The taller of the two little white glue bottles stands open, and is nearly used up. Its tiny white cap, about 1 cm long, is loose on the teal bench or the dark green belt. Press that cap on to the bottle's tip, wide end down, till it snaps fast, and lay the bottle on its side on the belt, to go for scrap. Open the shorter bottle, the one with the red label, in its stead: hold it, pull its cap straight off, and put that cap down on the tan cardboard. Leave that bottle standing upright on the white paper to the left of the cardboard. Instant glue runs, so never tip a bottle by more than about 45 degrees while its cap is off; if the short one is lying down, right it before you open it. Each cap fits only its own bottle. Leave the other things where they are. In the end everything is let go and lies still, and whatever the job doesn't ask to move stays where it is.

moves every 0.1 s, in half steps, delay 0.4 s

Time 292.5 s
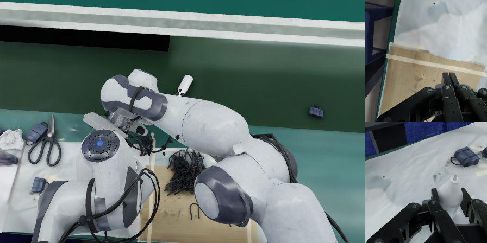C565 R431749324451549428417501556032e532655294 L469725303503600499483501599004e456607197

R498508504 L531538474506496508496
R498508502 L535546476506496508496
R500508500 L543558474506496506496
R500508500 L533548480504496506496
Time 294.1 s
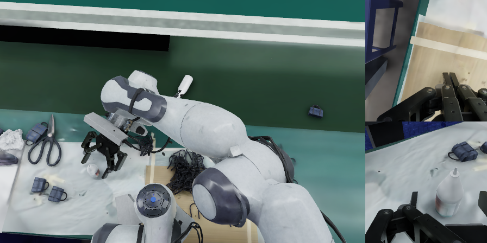C565 R430751326451550429418500557080e532658294 L486751289499600503481497598004e466616194

R536462536523500479500 L502510504
R534462532532500470500 L502508504
R534452530540500464500 L502508502
R537444524544502461500 L502504502498500500526
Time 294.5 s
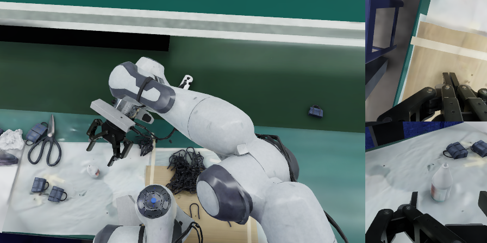C565 R436745336450551430418497557080e533657295 L486753288499600503481497598004e467616195

R541440520544502459500 L502502500498500500526
R540454506530504470500 L504498500498500500526
R538468494517504479500 L502494498498502500513
R535486488505504488500 L500478498
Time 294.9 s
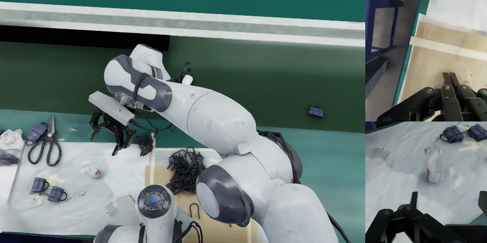C565 R438742342456566439417496555080e533652294 L486753289499600503481497598004e467616196

R533498490501504490500 L498460498
R528500492500506492500 L498434496
R522496493500504494500 L495424488
R519492489500504494500 L487426481
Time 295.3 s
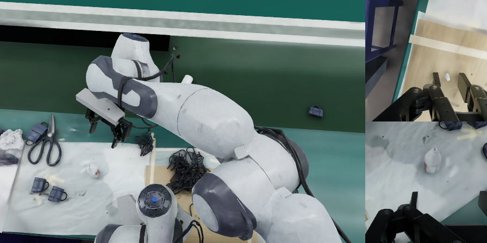C565 R439736345465579450416497554080e531640289 L487753289500600503480497598030e467616196

R515492487 L481452477496496504500
R511496487 L477462477496496506500
R505500490 L475468481496496506500
R502504494 L477468485496496508500
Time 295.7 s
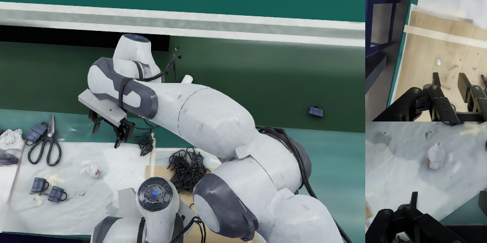C565 R442736345466581452417498555080e531638288 L489744292502600504482496598030e463613195

R498506498 L477468489498496508500e474504471
R496504502 L477472489498496508500
R496502504 L475476491500498508500
R494502504 L474476493501498510500
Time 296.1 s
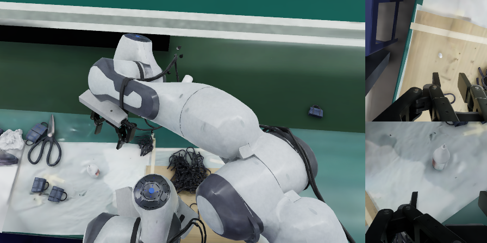C565 R444735344467581452417500556080e532635287 L490737290503600503482498598030e457611192

R494500504 L472476494503496512500
R494500504 L472476496503496512500
R494500504 L472480496503496512500
R494500504 L472486498503496512500
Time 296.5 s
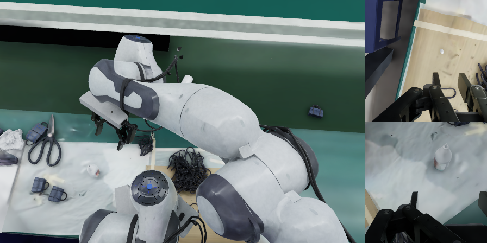C565 R444735343467581452417500556080e532634287 L490734289504600501482500598030e455610191

R494502504 L472490498505496512500
R494502502 L472492498505496512500
R496504502 L472492498505496512500
R498504502 L472492498505496512500
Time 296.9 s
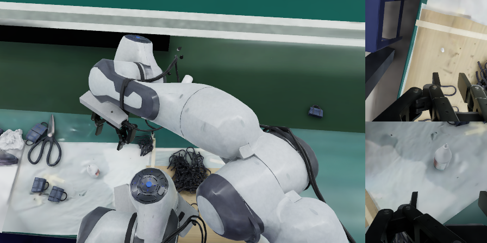C565 R444735343467581452417500556080e532634287 L490732289504600500482500598030e453609190

R498504500 L476492497505498510500
L482494499502498506500
L490498501
L496500500
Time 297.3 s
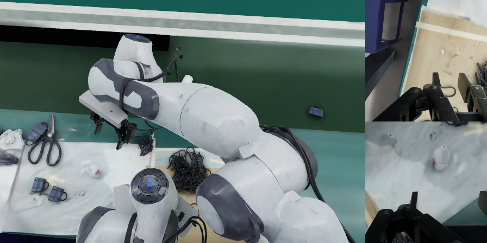C565 R443735344467581452417500556080e532635287 L489732289502600501482500598030e453610189

hold
hold
hold
hold
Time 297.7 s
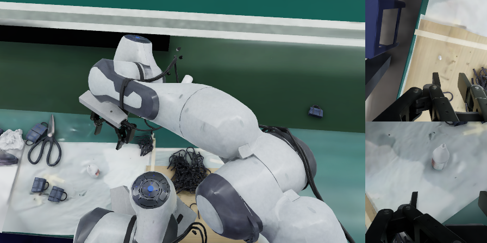C565 R443736344467581452417500556080e532635287 L487731289499600503481497598030e452612186

hold
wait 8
L502500504
L502498504
L504498504
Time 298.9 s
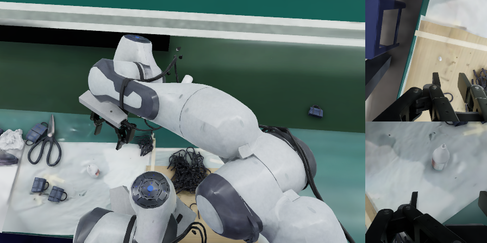C565 R443736344467581451417500556080e532635287 L486731288499600502481498598030e452612186

L504498504
L502498504
hold
hold
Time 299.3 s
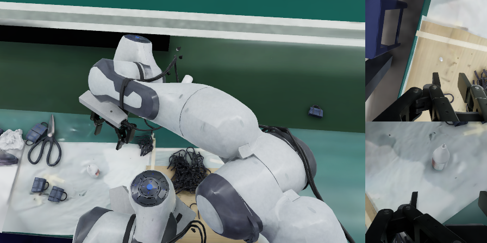C565 R443736344467581451417500556080e532635287 L486731288499600501480499598030e453611187

hold
hold
hold
hold
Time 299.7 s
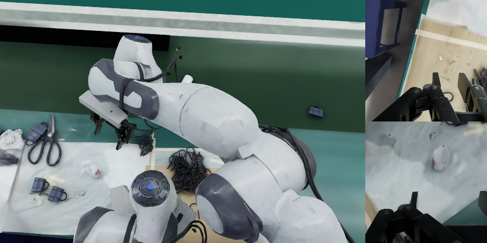C565 R443736344467581451417500556080e532635287 L487731289499600502480498598030e453611187

hold
hold
hold
hold
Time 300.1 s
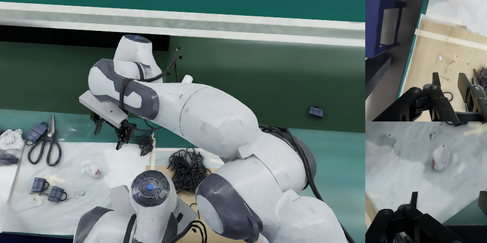C565 R443736344467581451417500556080e532635287 L487731289500600502481498598030e453611187

hold
hold
hold
hold
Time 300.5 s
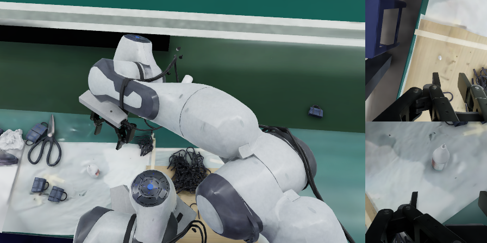C565 R443736344467581451417500556080e532635287 L487731289499600502481498598030e453611187

hold
hold
hold
hold
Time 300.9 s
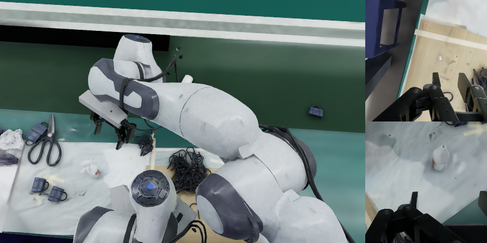C565 R443735344467581451417500556080e532635287 L487731289499600502481498598030e453611187

done
